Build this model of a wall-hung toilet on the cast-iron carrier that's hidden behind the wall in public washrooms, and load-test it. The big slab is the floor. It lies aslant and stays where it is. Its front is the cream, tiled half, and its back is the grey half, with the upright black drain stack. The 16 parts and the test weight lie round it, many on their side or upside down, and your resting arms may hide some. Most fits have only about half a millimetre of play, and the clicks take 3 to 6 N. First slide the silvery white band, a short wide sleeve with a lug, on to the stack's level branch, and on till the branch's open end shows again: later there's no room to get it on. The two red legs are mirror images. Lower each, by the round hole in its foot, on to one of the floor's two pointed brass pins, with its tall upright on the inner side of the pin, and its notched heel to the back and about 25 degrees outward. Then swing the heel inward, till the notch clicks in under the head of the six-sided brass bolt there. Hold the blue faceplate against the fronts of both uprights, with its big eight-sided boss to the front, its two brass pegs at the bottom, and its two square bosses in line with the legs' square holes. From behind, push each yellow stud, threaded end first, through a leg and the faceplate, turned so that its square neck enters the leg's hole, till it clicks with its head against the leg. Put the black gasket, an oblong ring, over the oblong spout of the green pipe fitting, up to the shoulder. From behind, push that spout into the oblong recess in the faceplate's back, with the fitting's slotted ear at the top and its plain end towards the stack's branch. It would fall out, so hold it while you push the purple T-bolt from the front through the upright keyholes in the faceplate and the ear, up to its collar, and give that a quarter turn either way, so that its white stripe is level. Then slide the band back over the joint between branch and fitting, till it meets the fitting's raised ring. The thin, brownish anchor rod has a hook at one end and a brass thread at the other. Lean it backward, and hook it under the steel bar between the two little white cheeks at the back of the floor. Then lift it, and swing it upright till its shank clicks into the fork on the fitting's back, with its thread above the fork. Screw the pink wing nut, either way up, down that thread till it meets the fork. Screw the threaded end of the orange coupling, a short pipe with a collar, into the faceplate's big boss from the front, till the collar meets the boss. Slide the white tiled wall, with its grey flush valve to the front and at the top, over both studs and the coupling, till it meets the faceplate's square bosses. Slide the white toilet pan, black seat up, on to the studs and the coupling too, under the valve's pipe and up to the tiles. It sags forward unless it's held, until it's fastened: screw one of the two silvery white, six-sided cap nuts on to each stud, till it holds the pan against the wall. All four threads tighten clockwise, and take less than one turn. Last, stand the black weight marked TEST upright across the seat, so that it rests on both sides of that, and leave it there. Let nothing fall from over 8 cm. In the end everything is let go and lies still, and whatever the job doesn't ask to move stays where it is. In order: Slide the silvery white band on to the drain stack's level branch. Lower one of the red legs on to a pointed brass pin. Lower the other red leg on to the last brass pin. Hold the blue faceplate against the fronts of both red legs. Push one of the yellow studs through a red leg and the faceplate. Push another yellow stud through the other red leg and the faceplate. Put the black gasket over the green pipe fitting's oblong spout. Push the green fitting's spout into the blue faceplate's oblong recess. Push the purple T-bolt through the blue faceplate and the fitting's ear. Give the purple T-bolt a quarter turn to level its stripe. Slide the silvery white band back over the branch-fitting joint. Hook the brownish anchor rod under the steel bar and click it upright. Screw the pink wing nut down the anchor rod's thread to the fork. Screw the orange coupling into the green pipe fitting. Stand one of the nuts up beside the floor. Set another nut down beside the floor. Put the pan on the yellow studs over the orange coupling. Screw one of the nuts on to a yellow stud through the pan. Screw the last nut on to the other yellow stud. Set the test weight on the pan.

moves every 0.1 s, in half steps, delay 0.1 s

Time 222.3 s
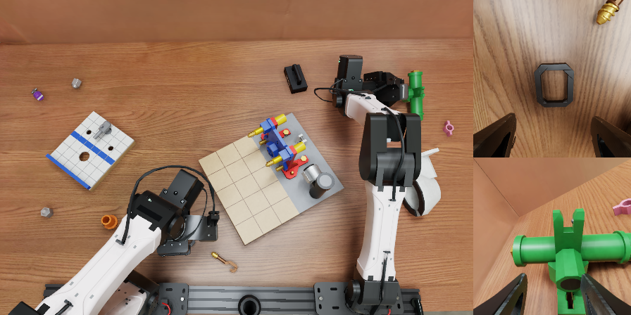C569 R614705378595521522509548413047 L461706280498600499504499400061

R527532492488496503500
R524532489488496503500
R518532487486496504500
R512530488487496506500
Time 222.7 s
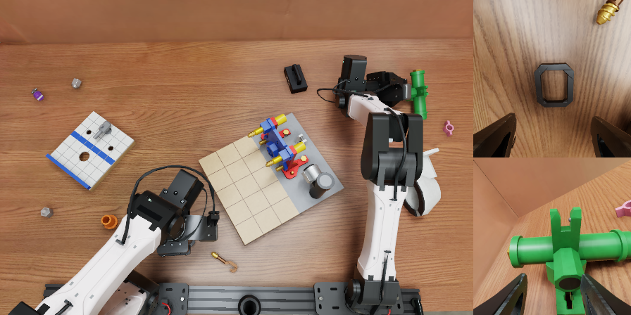C569 R616706378595521522510548413047 L461706280498600499504499400061

R510530489489498505489
R510528489491498504489
R509524491493498503495
R509520491495498502500
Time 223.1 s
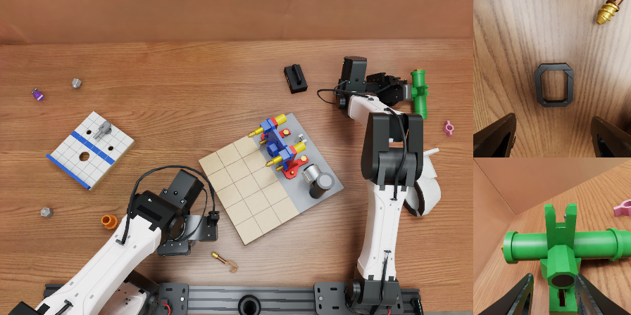C569 R616708378595522522510545411037 L461706280498600499504499400061

R507514492
R501508497
R496502500498498501487
R496498502500498500487
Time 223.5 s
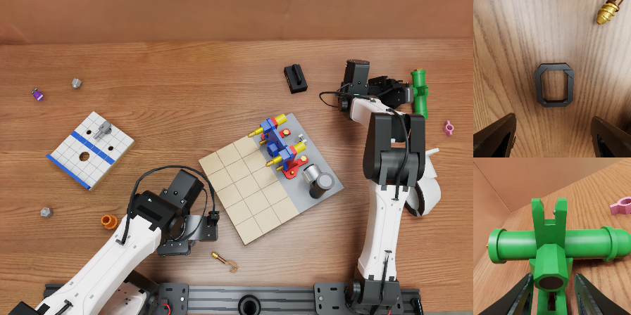C569 R618710377595524522509544410034 L461706280498600499504499400061

R496498502500500500494
R496498500
R496498500
R496498502
R496498502500500500474
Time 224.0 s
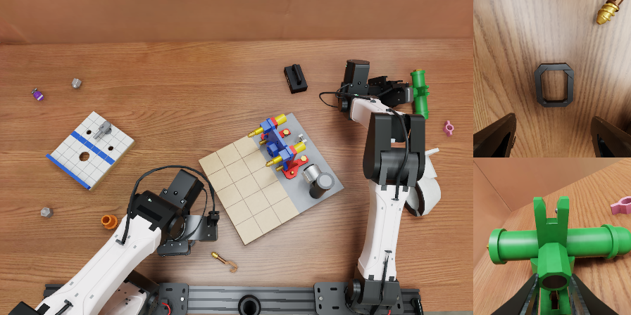C569 R618710377595524522510544411027 L461706280498600499504499400061

R498496501502500499474
R498496501502500499475
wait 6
L500524500501494497500
L500542500500490496500
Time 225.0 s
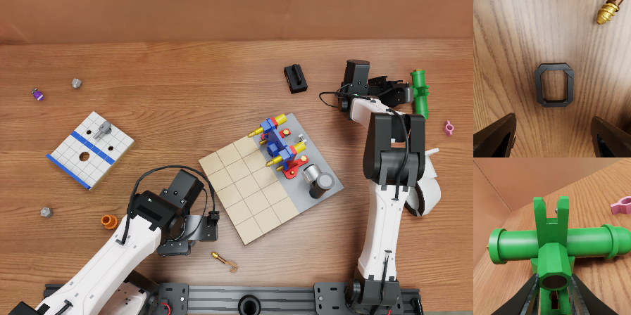C569 R618710377595524522510544411026 L461706281498600500504500400061

L497548493497488497500
L496544491495492498500
L499538492495494498500
L499532492495496498500
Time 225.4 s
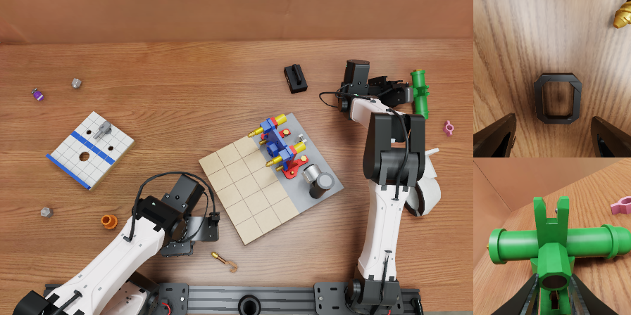C569 R618710377595524522510544411026 L461713281499600501507501400061

L500528491495496498500
L501520493
L501520493
L501520493
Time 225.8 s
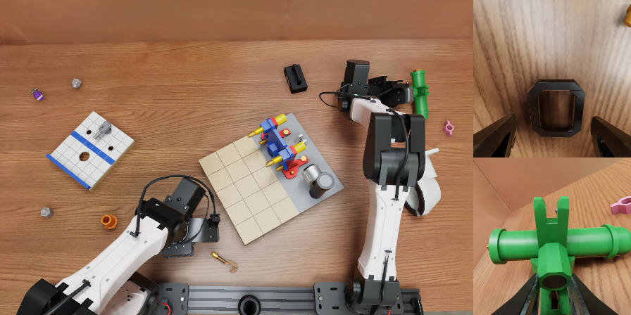C569 R618710377595524522510544411026 L461717281499600501507501400061

L501520493
L501520493
L501514493
L501508493
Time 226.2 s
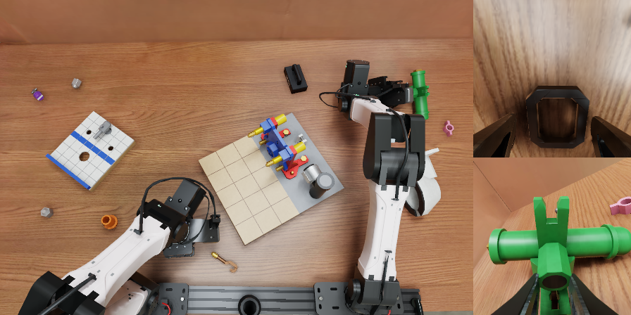C569 R618710376595523522510543410026 L461720281499600501507501400061

L502504495497496497495
L502504495498496496495
L502504495
L502502495
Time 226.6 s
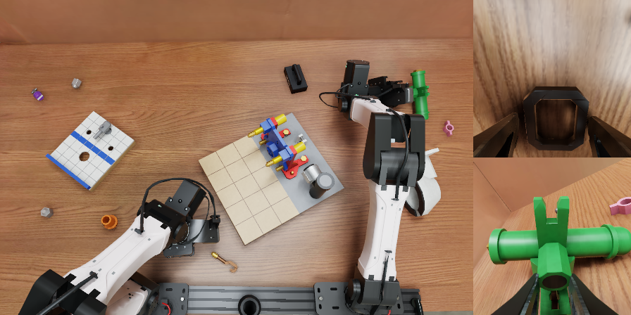C569 R618710376595523521510544410026 L461721280499600500508500400057

L503500497
hold
L502500499499500498487
L501500502500500500487
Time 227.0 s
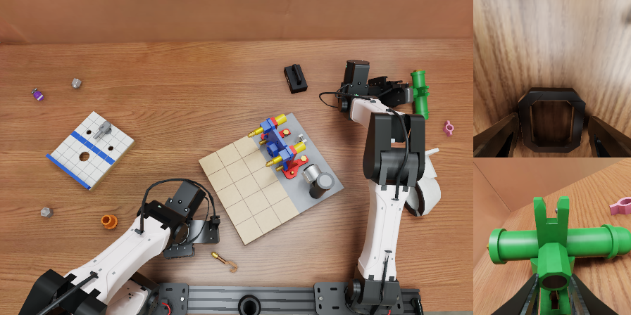C569 R618710376595523521510544410026 L461721280499600499509499400053

L501500502500500500494
hold
hold
hold
L500500500500500500460
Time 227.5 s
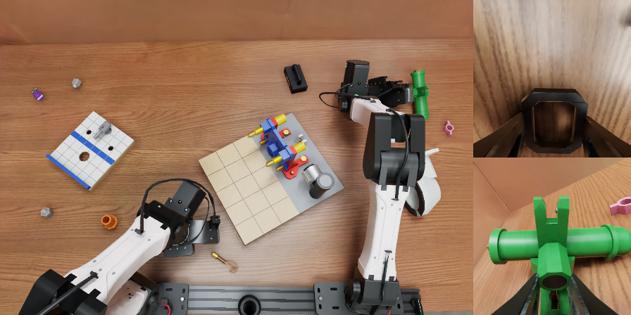C569 R618710376595523521510543410026 L461721280500600499509499400046

L500500500500500500460
L500500500500500500460
L500500500500500500460
L500500500500500500460
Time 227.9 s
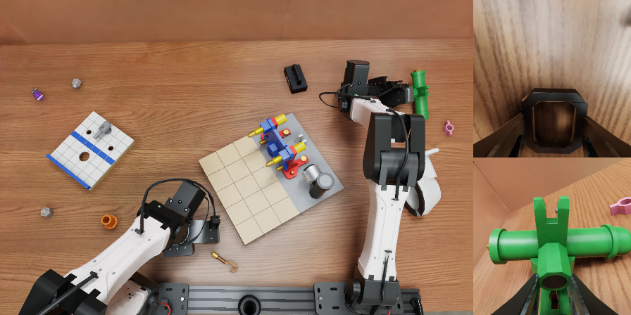C569 R618710376595523521510543410026 L461721280500600499509499400045

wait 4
R501500502500500500525
R501500502500500500525
R499498503501500502519
R500496504
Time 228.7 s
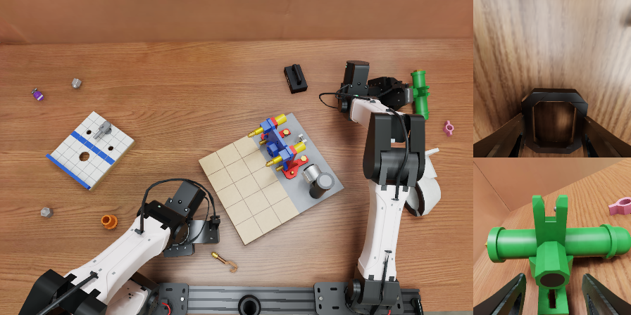C569 R618710376595524521510542410049 L461721280500600499509499400045

R501494506
R499492507507500501500
R499492507507500501500
R499492507
R501492506
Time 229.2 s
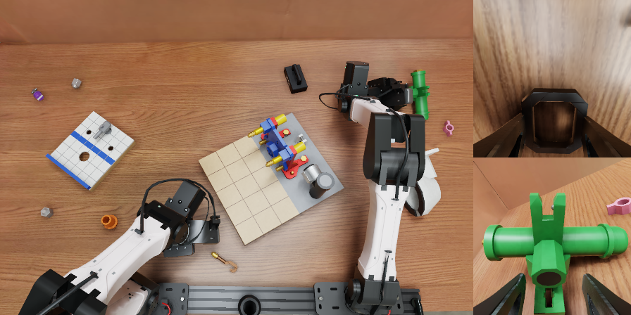C569 R618711376595524521510541409049 L461721280500600499509499400045

R501492506
R501492506
R501492506
R500494504
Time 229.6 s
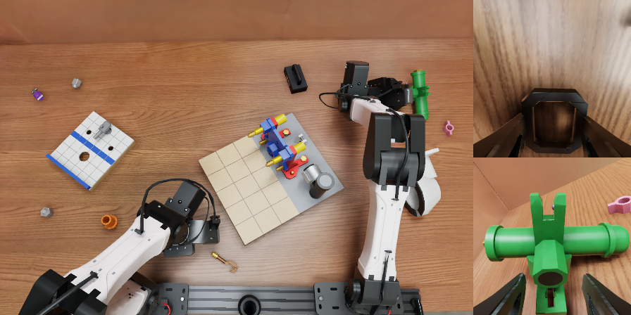C569 R618711376595524521509542410049 L461721280500600499509499400045

R501496502
hold
R507496501499492498505
R512494501498488496505
R512506488486486498500
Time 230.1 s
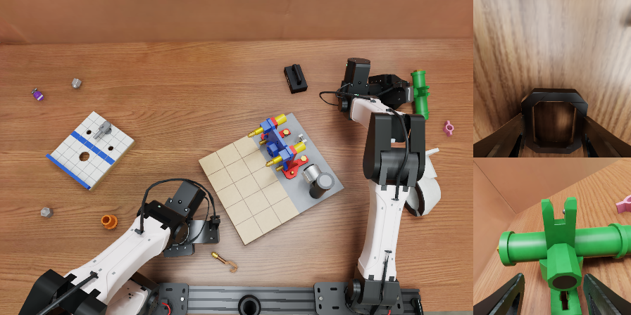C569 R618708379594522525511550414053 L461721280500600499509499400045

R519516483477490497500
R524516485479494498500
R527514488484498498500
R522514486487500499500
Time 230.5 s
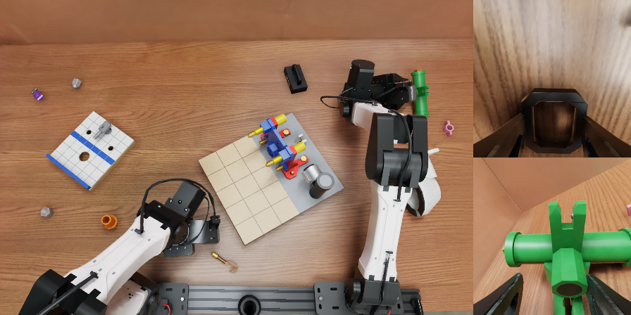C569 R619708379593522529516548414054 L461721280500600499509499400045

R516516486487500499495
R512514488488500499495
R509514487488500499500
R509514487489500500500
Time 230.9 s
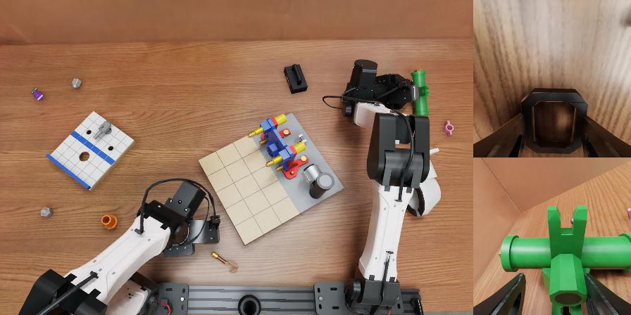C569 R621708379593522529516547413050 L461721280500600499509499400045

R509514487491500500500
R509514487491500500500
R506514489491500500488
R503510492496500500488
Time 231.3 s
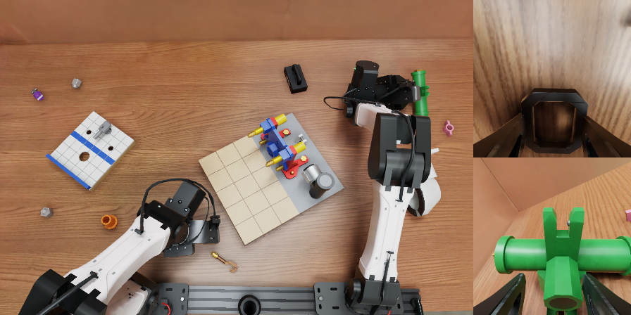C569 R622709378593522528516544412047 L461721280500600499509499400045

R498506496498500501494
R499504498
hold
hold
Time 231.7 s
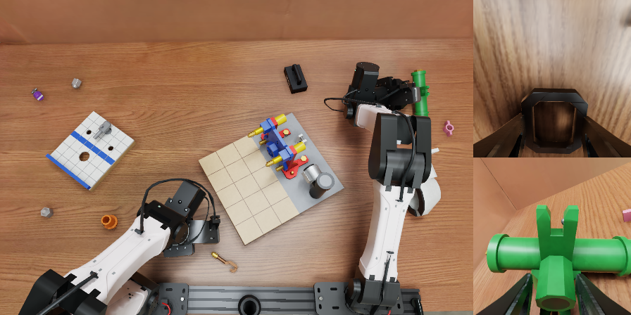C569 R622710378593523528516543411038 L461721280500600499509499400045

R500500500500500500486
R500500500500500500486
R500500500500500500493
hold
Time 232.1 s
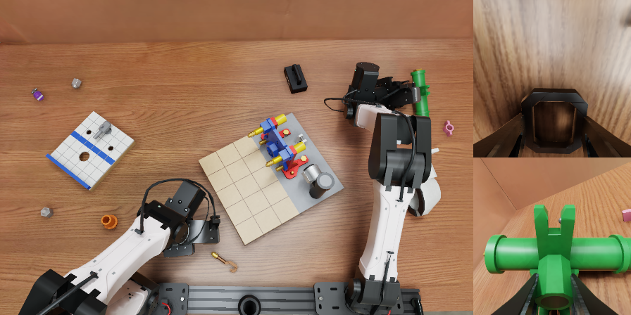C569 R622710377593523528516543411026 L461721280500600499509499400045

hold
hold
R500500500500500500474
R500500500500500500474
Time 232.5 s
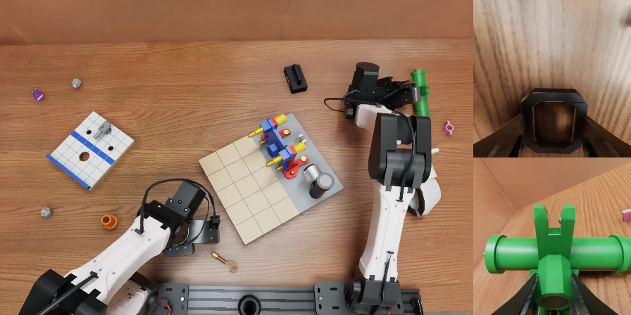C569 R622710377593523528516543411026 L461721280500600499509499400045

R500500500500500500475
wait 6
R499482498501498502490 L498478501501500497490
R499466498500498504490 L499456503
R497460499500496509490 L506428513508500488490
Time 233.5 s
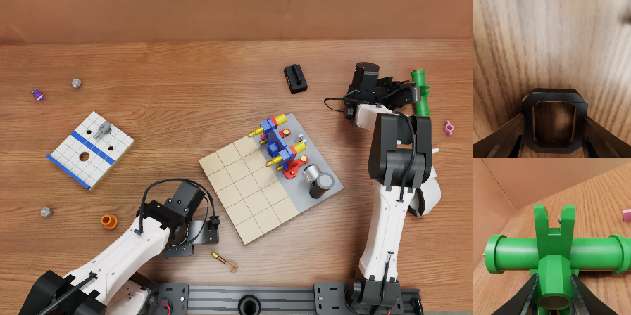C569 R622710377593524528516541410026 L460720278499600497509497400045

R498454501505498511490 L518408529514502478490
R499454503509498511490 L521414532515504476490
R497446503513498514490 L525414530515508476490
R495436502512498517490 L526410528513510476490
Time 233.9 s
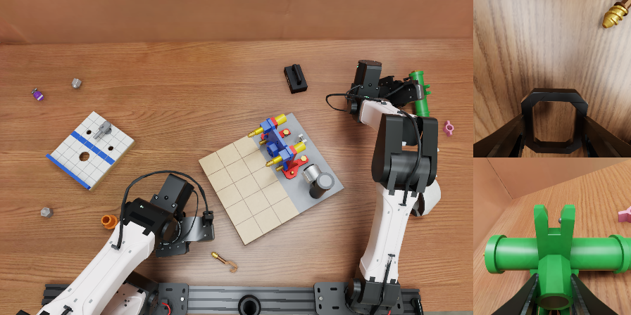C569 R621709376590533529517535408026 L460709279506600500512499401045

R493428503515498519490 L527402530514510474490
R478410501517496528490 L534386535517510470490
R463394497518492536490 L537372538516510468490
R458384499523494536490 L540376539516510468490
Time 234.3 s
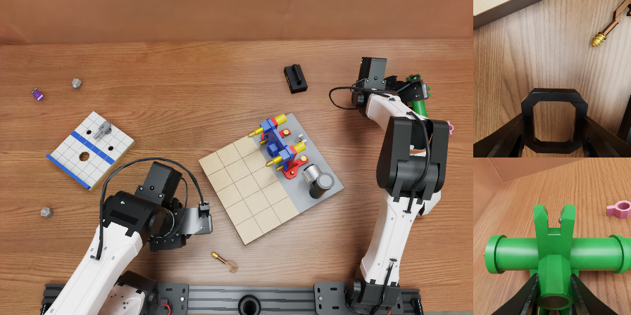C569 R618706372583548528515529405026 L463695283517598503511501401045

R458384504526494534490 L538388535517510470490
R456398505523496531490 L536404530512510473490
R450408501520494530490 L537406529511508475490
R444406501520494530490 L538404531513508475490
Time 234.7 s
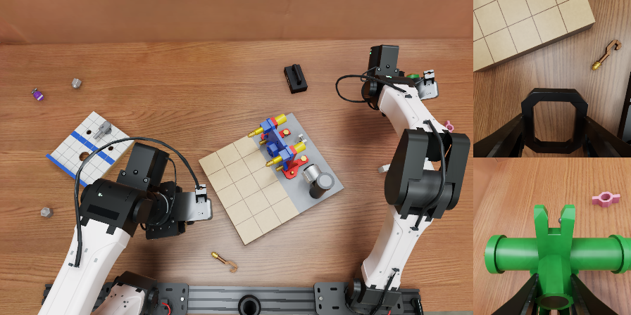C569 R612697366571565529512530405026 L467678288531595509510506401045

R443400500519494529490 L538406531513508475490
R436398498521494528490 L542408529512508473490
R428400497521492528490 L546408530512510473490
R425404494519492529490 L548408529512510473490
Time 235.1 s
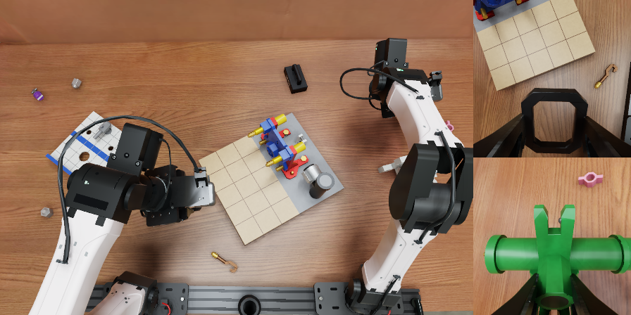C569 R604690360557577529509529405026 L472666293541590512510509401045

R423408491518492529490 L553414529511508471490
R423412491518494529490 L557422529510508469490
R420414488516492530490 L562424529509506467490
R442426502519496522490 L548440520508506474490
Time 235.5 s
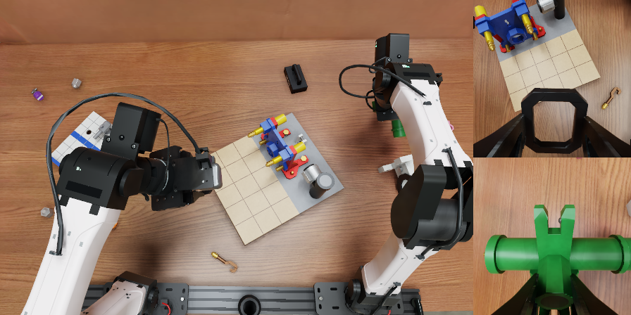C569 R593684353543586528508527404026 L479655299553583516509513401045

R441428500519496522490 L552456514506506475490
R435430492515494524490 L560468517510506474490
R423426480512492527490 L568474520508506470490
R437428496516494521490 L550490504499506478490
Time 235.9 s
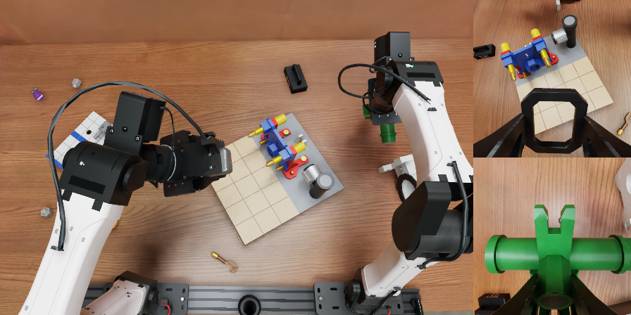C569 R584679347530591527507527404026 L487648304564574522510520403045

R436430494517494523490 L541504494493504484490
R431434487513494525490 L542512496495504485490
R419436475511492528490 L545518497498506486490
R434440490514494522490 L531512490497504488490
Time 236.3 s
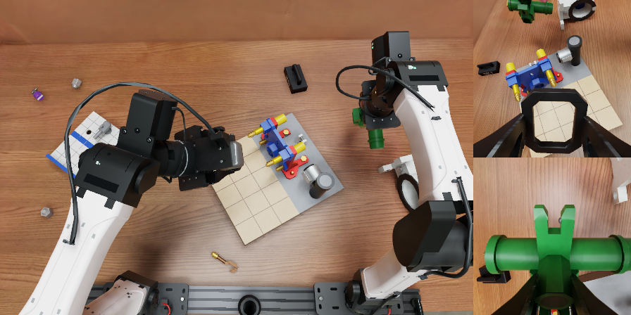C569 R575675341518595527507526404026 L493649307571567522511521403045

R433440488513494525490 L518502487497504493490
R430444481511494528490 L511494486498504495490
R417442472508492532490 L511490486500504496490
R430444486512494526490 L509492487
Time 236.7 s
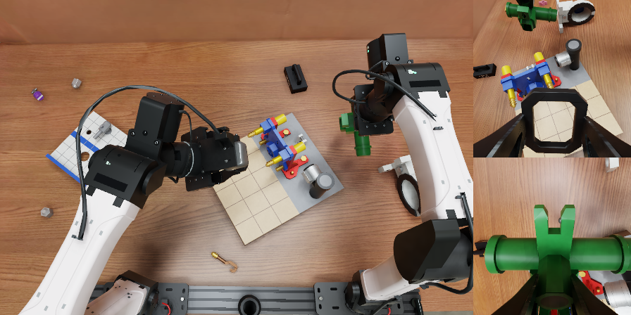C569 R566671336505597526507525403026 L495652307572566521512518402045

R428446482511494528490 L509492487501506497490
R424450477510494531490 L507492490
R414448466507492534490 L506494493
R433456478508494527490 L502494495
